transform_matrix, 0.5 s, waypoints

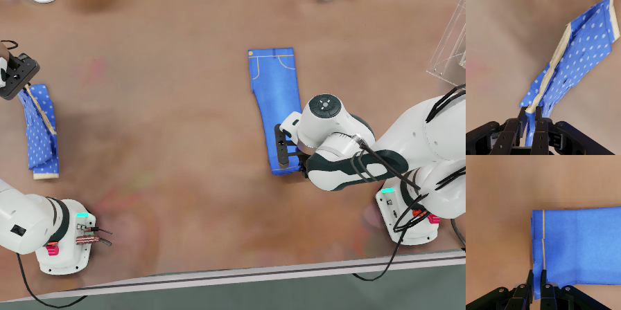R 107 -212 75, -14 0 -99, 99 0 -14, 12. L 396 591 190, 5 8 -99, -76 65 1, 11. Camera -153 14 1202, 27 -2 -96, -8 -100 -1
right matrix: 0.002 0.990 -0.141 0.107 1.000 -0.002 0.001 -0.212 0.000 -0.141 -0.990 0.075; gripper: 0.012
left matrix: -0.643 -0.764 0.055 0.396 -0.759 0.645 0.084 0.591 -0.099 0.012 -0.995 0.190; gripper: 0.011

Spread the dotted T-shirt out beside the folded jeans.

right matrix: 0.003 0.990 -0.144 0.106 1.000 -0.003 0.000 -0.211 0.000 -0.144 -0.990 0.073; gripper: 0.000
left matrix: -0.542 -0.836 0.084 0.385 -0.827 0.549 0.122 0.560 -0.148 -0.003 -0.989 0.241; gripper: 0.000
